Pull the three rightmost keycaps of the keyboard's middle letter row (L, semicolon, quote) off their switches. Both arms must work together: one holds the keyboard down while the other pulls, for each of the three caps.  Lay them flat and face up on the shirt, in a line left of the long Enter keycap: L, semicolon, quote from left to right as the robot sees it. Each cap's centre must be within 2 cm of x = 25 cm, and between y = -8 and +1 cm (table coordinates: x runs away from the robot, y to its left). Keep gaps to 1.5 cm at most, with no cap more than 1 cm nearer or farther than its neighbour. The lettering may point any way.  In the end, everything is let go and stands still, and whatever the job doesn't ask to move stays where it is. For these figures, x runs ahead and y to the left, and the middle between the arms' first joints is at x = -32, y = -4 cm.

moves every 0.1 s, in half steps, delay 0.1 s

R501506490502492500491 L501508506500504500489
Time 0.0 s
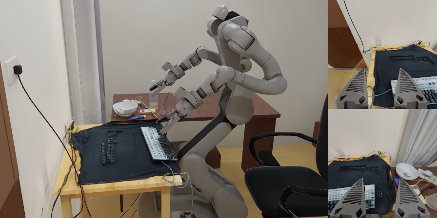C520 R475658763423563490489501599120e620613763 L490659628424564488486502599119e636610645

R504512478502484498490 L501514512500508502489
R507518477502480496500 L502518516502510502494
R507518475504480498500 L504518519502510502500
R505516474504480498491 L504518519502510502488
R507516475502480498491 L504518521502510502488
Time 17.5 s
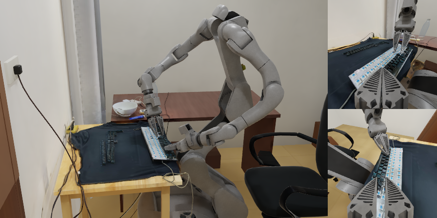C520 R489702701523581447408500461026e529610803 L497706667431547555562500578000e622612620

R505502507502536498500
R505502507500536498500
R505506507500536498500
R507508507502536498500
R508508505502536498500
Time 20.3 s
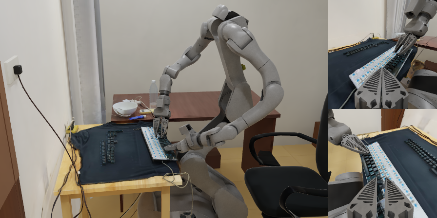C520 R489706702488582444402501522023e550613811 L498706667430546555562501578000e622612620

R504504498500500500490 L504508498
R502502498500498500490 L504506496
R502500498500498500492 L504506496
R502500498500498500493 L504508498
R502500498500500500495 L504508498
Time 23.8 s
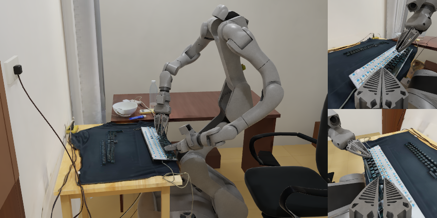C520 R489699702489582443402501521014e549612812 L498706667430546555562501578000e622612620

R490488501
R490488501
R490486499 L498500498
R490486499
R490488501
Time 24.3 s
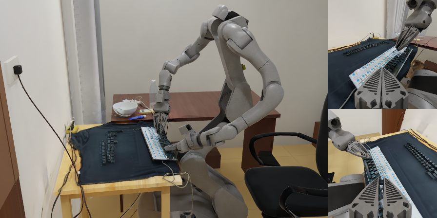C520 R488697702489582443402501521014e548611812 L497706667431546555562500578000e622612620

R492488501
R492488501 L498498498
R490486499
R492488499
R492492499
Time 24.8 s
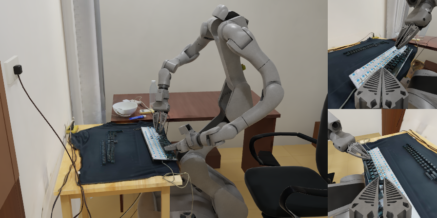C520 R487695702489582443402501521014e547611812 L497706667431547555562500578000e622612620

R494494499
R494496499
R494496501
R494496501
R494496499
R494496499
R494496499
R494496499
R494496499
R496496500
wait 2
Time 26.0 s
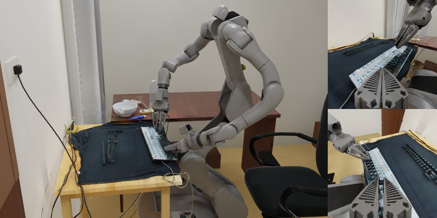C520 R487695702489582443402501521014e546611811 L497706667431547555562500578000e622612620

hold
R494500499e498502498
R480504496498502502500e495504493
R461508490e485508486
R444512482494500501500e476512477
R432514477492500501500e471514471
R420516477492498503500e466514464
R414516475493496505500e458512457
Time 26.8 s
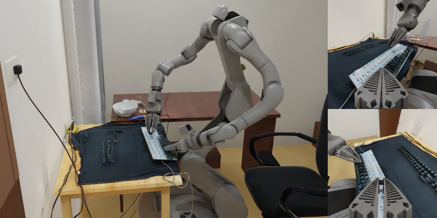C520 R472698698488579439402502522014e540613806 L497706667431547555562500578000e622612620

R410516472493494505500e453510453
R412516472493492505500e447508448
R414514477495490506500e445502446
R420514479497488506500e442498441
R426510482501486506500e442494439
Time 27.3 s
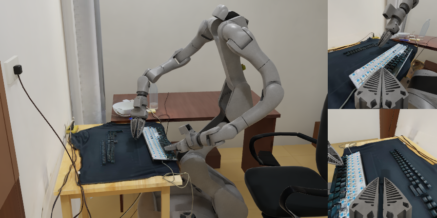C520 R451703693489576435401499515014e528615794 L497706667431547555562500578000e622612620

R435508487503482506500e444488440
R443506492503482506500e446484442
R450506499505482507500e450482444
R461504504508482505500e455480449
R469500507508482503500e461478454
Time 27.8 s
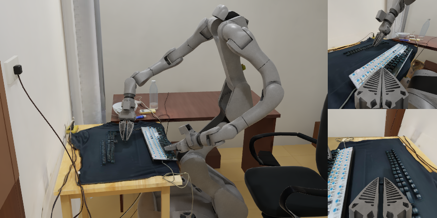C520 R438706693496578438400495500014e516612780 L497706667431547555562500578000e622612620

R475498511510484503500e466478458
R479498512508488505500e475482469
R489500509506490503500e482488478
R495502508504492500500e488492485
Re495496491
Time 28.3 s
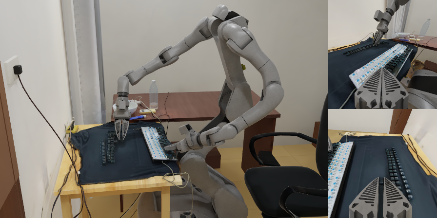C520 R434706695500581442401493490014e510608773 L497706667431547555562500578000e622612620

hold
R506502501
R504502502
R504504502
R504504504
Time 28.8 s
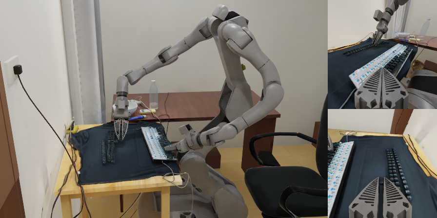C520 R433705695501581442401493490014e509607772 L497706667431547555562500578000e622612620

R504504502
R504504502
R504504502
R504504502
R504504502
R504502502
R504502500
R504502502
R504504504
R504504504
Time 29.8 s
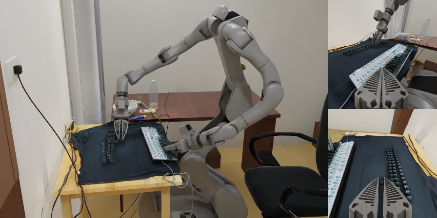C520 R434705695501581441401493489014e509607771 L497706667431547555562500578000e622612620

R504504504
R500514504
R496522504
R496520500
R500512498
R502512500
R502516502
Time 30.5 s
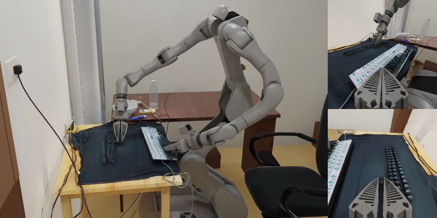C520 R432709695500581441401493490014e508607765 L497706667431547555562500578000e622612620

R502518500
R502514498
R504512498e500498480
R504510500e501500488
R494502499
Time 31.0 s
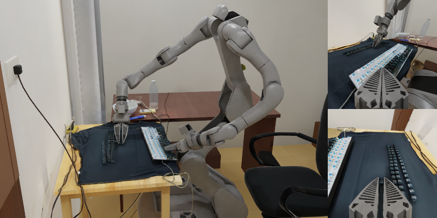C520 R433712695501581442401494490014e508606758 L497706667431547555562500578000e622612620

R496502500502500502514
R498502500500500500509
hold
hold
hold
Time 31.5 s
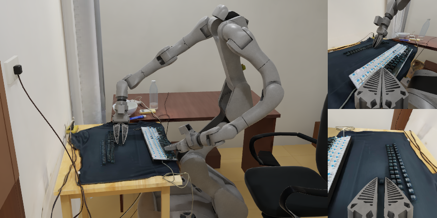C520 R433712695501582442401494490023e507605758 L497706667431547555562500578000e622612620

hold
R500492498
R500484500
R500478502e506514571
R503480508e511514570
R509496513
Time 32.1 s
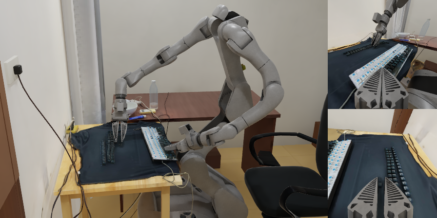C520 R431707694500581441401493490023e507606764 L497706667431547555562500578000e622612620

R509508513
R505508509
R505506507
R506504505
R506504505
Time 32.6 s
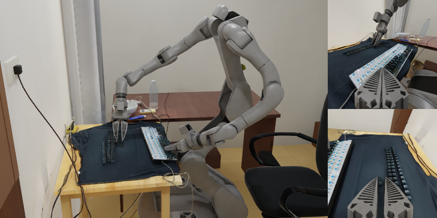C520 R432707695500581442401493490023e508607767 L497706667431547555562500578000e622612620

R504506504
R504506504
R506504505
R504504502
R504506504
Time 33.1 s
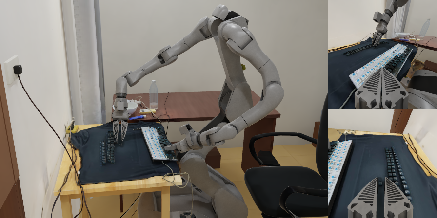C520 R432707695500581442401493490023e508607767 L497706667431547555562500578000e622612620

R504504504
R504502502
R504502502
R504502502
R504504504
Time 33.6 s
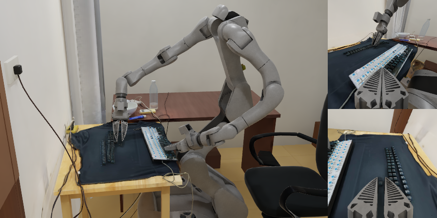C520 R432707694500581442401493490023e508607767 L497706667431547555562500578000e622612620

R503504506
R504504504
R506504505e503502506
R510504503e504504515
R516504504e509508525
R524504505e514510534
R532502505500498500500e517512544
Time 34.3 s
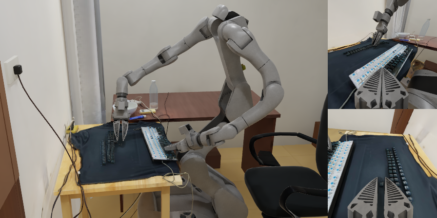C520 R434706694501581441401493489023e510607772 L497706667431547555562500578000e622612620

R540500506e521510551
R549500507500498498500e524510557
R564498507e528508561
R575496510500496496500e531506566
R589496512503494494500e535502566
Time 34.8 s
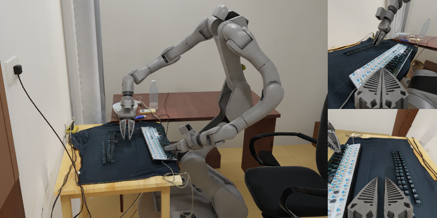C520 R447703693503580440401493486023e515609785 L497706667431547555562500578000e622612620

R593494514503496494500e537500564
R601490515503496494500e539496565
R603490517505494494500e540494563
R603488517504494496500e536492556
R599488517502494496500e535490552
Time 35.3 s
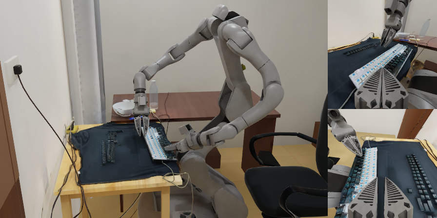C520 R470698695508581442402496481023e523608799 L497706667431547555562500578000e622612620

R591490518503496494500e532490544
R577494516505496494500e525490533
R559496512502496496500e520492524
R537500510e512496515
R521504508e507498507
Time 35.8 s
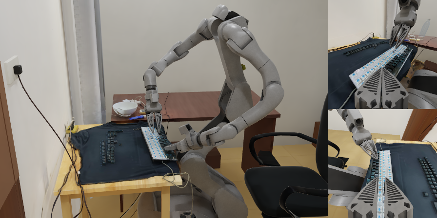C520 R486695697512581443403499477023e528606807 L497706667431547555562500578000e622612620

R512506505
R508506505
R508506505
R508506505
R508506503
R508506503
R508506503
R508506503
R508506503
R504504502
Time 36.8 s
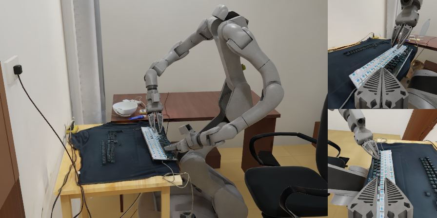C520 R486696697512582443403499478023e529606808 L497706667431547555562500578000e622612620

hold
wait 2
R508520501e504506496
R522556502e515518492
R524564501e517520490
R516536500e509512493
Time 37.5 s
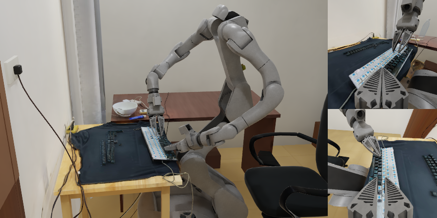C520 R490704698513582444402500478023e531607807 L497706667431547555562500578000e622612620

R502508498
hold
hold
hold
hold
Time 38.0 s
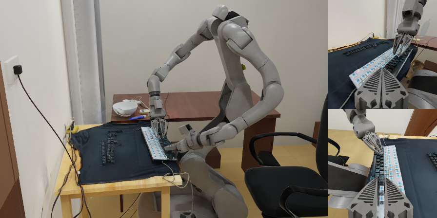C520 R490705698513582444403500478023e532608807 L497706667431547555562500578000e622612620

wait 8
R500504500 L498500498500500500490
R498506500 L500502498
R500506500
R502506500 L502504498
R502506500 L502506498
R504506500 L504506498
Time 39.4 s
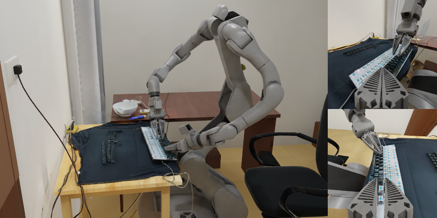C520 R490706698512582443402499478023e532609806 L498706667431546555562500578000e622612620

R504508500 L504508498
R504506500 L504508498
R504506500 L504506498
R504504500502500498492 L504506498
R504502500502500498492 L504508498
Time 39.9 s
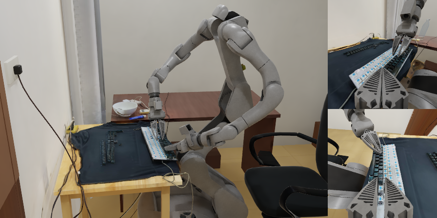C520 R490707698513582444403500478018e532609806 L498706667430546555562501578000e622612620

R502502502500500500489 L504508498
R498500504500500500490 L504506498
R500500502500500500491 L504506498
R500500502502500500495 L504508498
R500500502502500500495 L504508498
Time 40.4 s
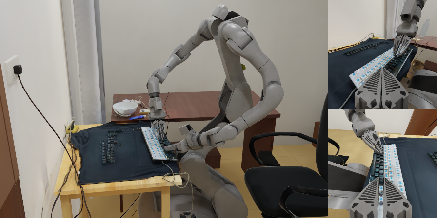C520 R490707698513582444403500477014e532609806 L498706667430546555562501578000e622612620

R500500502500500500495 L504506498
L504506498
L504508498
L504508498
L504506498
L504506498
L504508498
L502508498
L504506498
L504506498
L504506498
L504506498
L504506498
R500498502 L504506498
R500496500 L504506498
R500494500 L504506498
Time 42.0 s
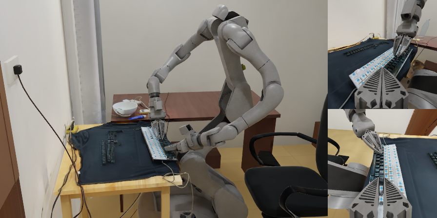C520 R490707698513582444403500477014e532609806 L498706667430546555562501578000e622612620

R500492500 L504506498
R500490500 L504506498
R498488500 L504506498
R498482498 L504506498
R498478498 L504506498
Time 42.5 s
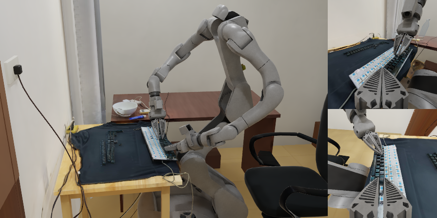C520 R491705698513582444403500477014e532608807 L498706667430546555562501578000e622612620

R496482498 L504506498
R494484497 L502506498
R492482497 L502504498
R490480497 L502504498
R490482497 L500504498
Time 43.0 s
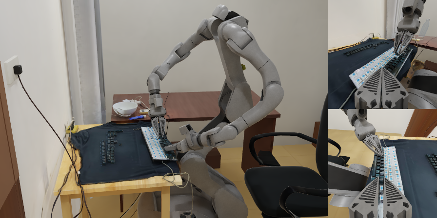C520 R490702698513582444403500477014e531607808 L498706667430546555562501578000e622612620

R492482495
R492484495 L500502498
R492484497
R492486497
R492486497 L498502498
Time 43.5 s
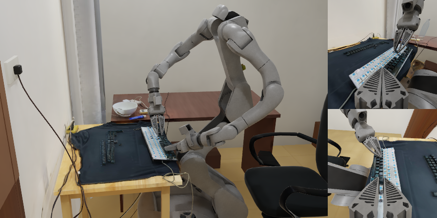C520 R489700698513582444403500477014e530606808 L498706667430546555562500578000e622612620

R492486497 L498500500
R492486495
R494486495
R494484495
R494484497 L498498498
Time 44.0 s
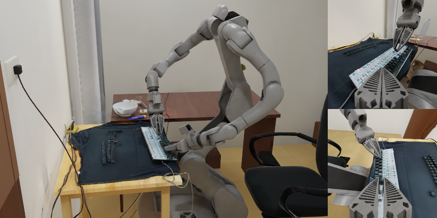C520 R489698698513582444403500477014e530606808 L498706667431547555562500578000e622612620

R492486497 L496498500
R492486497
R494488495
R496492496
R496494498
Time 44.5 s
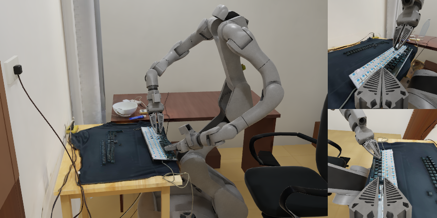C520 R488696698513582444403500477014e529606808 L498706667431547555562500578000e622612620

R496494498
R496494496
R496494496
R496492496
R496494496
R496494496
R498494496
R498494496
R496494496
R496494496
R496494496
R492496495e496502496
R479498494500502500490e491504489
R459506490498504502490e486506480
R437510485498504504490e479510472
R426514482498504504490e472512461
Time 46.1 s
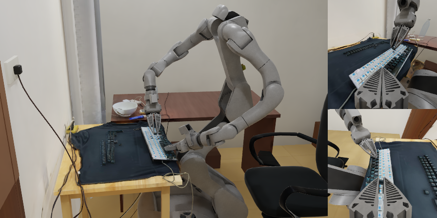C520 R480698697511582443402500480014e526607804 L498706667431547555562500578000e622612620

R416516479498504504490e469512454
R412516478498504504490e465510448
R410516478498504504490e464508444
R410516480498504504490e464506440
R414514481500504504490e464504438
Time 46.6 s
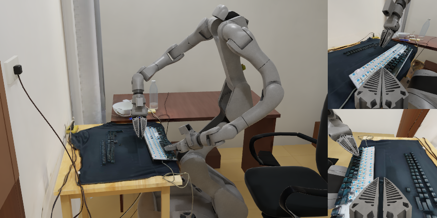C520 R457702693506581442401497486014e518609792 L498706667431547555562500578000e622612620

R422512481500504504490e467500436
R430508480500502504490e470498438
R439508483500502504490e472494441
R449504484e476492445
R457502487502500502490e479492449
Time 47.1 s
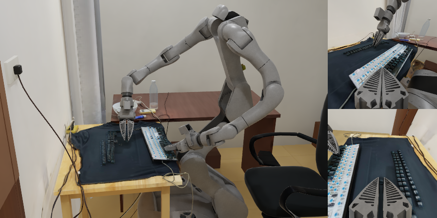C520 R440705691502581442401494489014e511608778 L498706667431547555562500578000e622612620

R467500488e484492458
R479500490e491494471
R489498493500500502490e496498485
R497498494e500502498
hold
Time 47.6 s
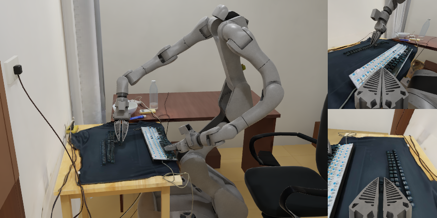C520 R434705689501581442401493490014e508606770 L498706667431547555562500578000e622612620

R502504500
hold
R502504500
R502504500
R502504500
R502504500
R502504500
R502504500
R502504500
R502504500
hold
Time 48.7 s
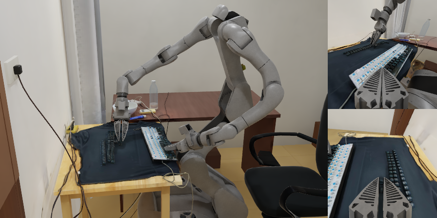C520 R434705690501582442401494490014e508607770 L497706667431547555562500578000e622612620

hold
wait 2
R496508498
R494516497
R494516497
R496510498
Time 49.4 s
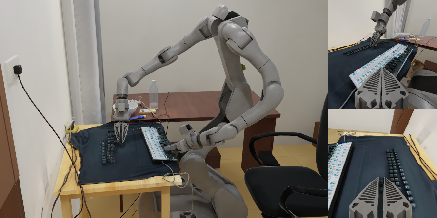C520 R434708690500581442401494490014e508607766 L497706667431547555562500578000e622612620

R496508498
R496510500
R498512498
R500506498
R500504498
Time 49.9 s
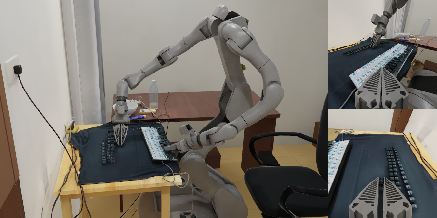C520 R433711689500581442401493491014e508606759 L497706667431547555562500578000e622612620

R500506500
R502504498
R500502498
R500502502502498500514
R502502502502498500510
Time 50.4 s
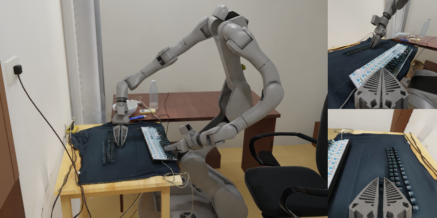C520 R433712689500581442401493490015e508606755 L497706667431547555562500578000e622612620

R502502502502498500508
hold
hold
hold
R498490502
R498482502
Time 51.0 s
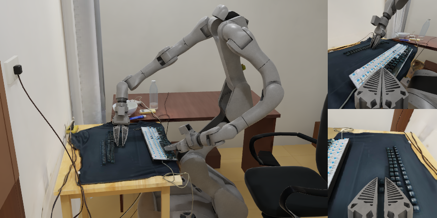C520 R433712689501581442401493489022e508606756 L497706667431547555562500578000e622612620

R498476504
R501480508
R501490506
R500498504
hold
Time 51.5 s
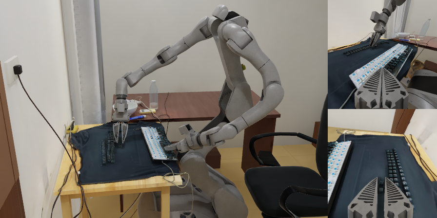C520 R433708689501582443401493488022e508606765 L497706667431547555562500578000e622612620

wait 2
R502498500e502502502
R504498498e503502510
R516502500e504504521
R522500500500498498500e507506531
R532498501e512508539
